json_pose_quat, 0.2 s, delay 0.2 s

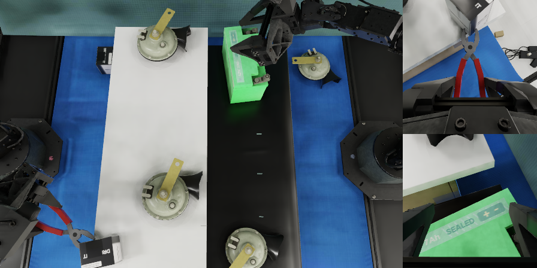R 231 -81 229, 20 80 -57, 95 -30 -9, 67. L -155 283 214, -21 -35 -91, -86 51 0, 47. Camera -166 -4 811, 28 0 -96, 1 -100 0
{"right": {"position": [0.231, -0.081, 0.229], "rotation": [0.304, -0.727, -0.507, -0.351], "gripper": 0.067}, "left": {"position": [-0.155, 0.283, 0.214], "rotation": [0.182, 0.484, -0.850, 0.101], "gripper": 0.047}}

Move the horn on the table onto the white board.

{"right": {"position": [0.226, -0.144, 0.224], "rotation": [0.253, -0.784, -0.451, -0.343], "gripper": 0.068}, "left": {"position": [-0.152, 0.283, 0.223], "rotation": [0.189, 0.486, -0.847, 0.103], "gripper": 0.044}}
